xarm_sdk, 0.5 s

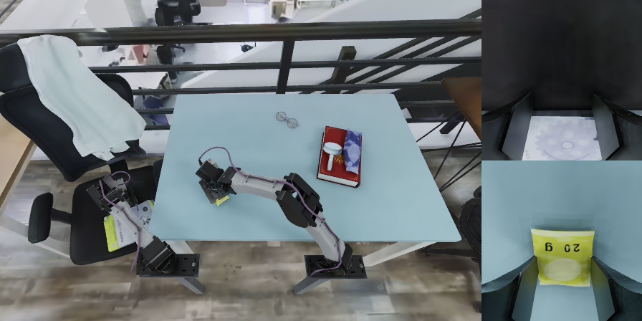R 275 137 23, 40 28 -87, 57 -82 0, 56. L 357 655 -296, 39 15 -91, 40 -92 2, 66. Camera -181 30 974, 55 1 -84, 1 -100 -1
right.set_servo_cartesian([275.4, 137.2, 22.6, 179.9, -29.2, 34.7])
right.set_gripper_position(549)
left.set_servo_cartesian([357.5, 655.2, -296.0, 179.0, -24.5, 23.9])
left.set_gripper_position(643)

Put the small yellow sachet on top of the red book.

right.set_servo_cartesian([275.4, 137.2, 22.6, 180.0, -29.2, 34.7])
right.set_gripper_position(155)
left.set_servo_cartesian([299.2, 643.3, -297.2, 179.7, -24.9, 23.2])
left.set_gripper_position(633)
